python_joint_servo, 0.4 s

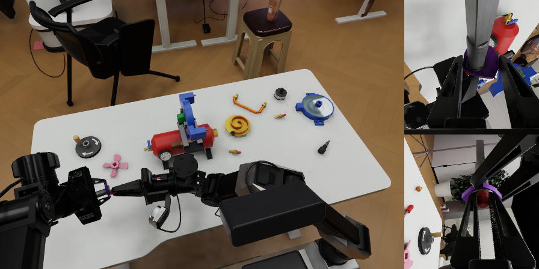R joints 60 139 -86 -57 23 -83, 254 241 184, 9 99 8, 8 -9 99, 12. L joints 4 83 -72 51 -25 -92, 261 270 196, 44 -35 -83, 89 7 44, 35. Camera -51 109 805, 55 -16 -82, -27 -96 0
right.servo_j([1.044, 2.429, -1.507, -0.995, 0.399, -1.445])
right.gripper.move(0.012)
left.servo_j([0.071, 1.448, -1.250, 0.894, -0.430, -1.601])
left.gripper.move(0.035)

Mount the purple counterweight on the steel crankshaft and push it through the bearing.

right.servo_j([1.046, 2.428, -1.507, -0.994, 0.395, -1.445])
right.gripper.move(0.000)
left.servo_j([0.049, 1.439, -1.233, 0.869, -0.429, -1.627])
left.gripper.move(0.000)
